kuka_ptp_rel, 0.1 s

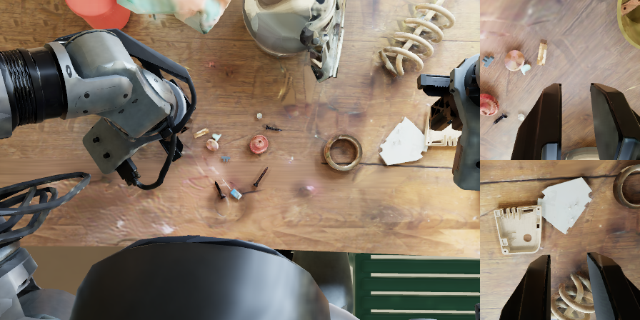R joints -90 -79 81 14 0 -75 77, 216 -216 142, -19 0 -98, 4 100 0, 19. L joints -111 53 -111 -16 56 -49 -25, 219 81 66, 6 -9 -99, 80 61 -1, 16. Camera 141 -4 705, 4 1 -100, 5 -100 -1

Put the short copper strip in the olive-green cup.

R: GRIP(17.8)
L: PTP_REL {A1 0.40, A2 -3.94, A3 -0.21, A4 1.64, A5 -0.16, A6 -0.89, A7 -0.08}
L: GRIP(16.8)
